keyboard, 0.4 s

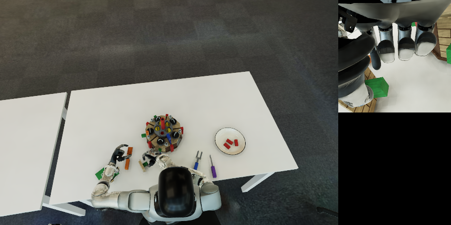R -150 1068 377, -42 87 -26, 53 0 -85, 32, tips -13 -74 136, -14 -119 135, 2 -82 86, 16 -84 82, 28 -86 76. L -251 1024 427, 91 8 41, -41 4 91, 52, tips 13 65 139, 10 130 135, 17 82 84, 30 83 78, 44 87 71. Camera 1121, -2 83 56, 100 2 0

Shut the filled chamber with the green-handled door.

R> a2 f13 s1 z3 L> z2
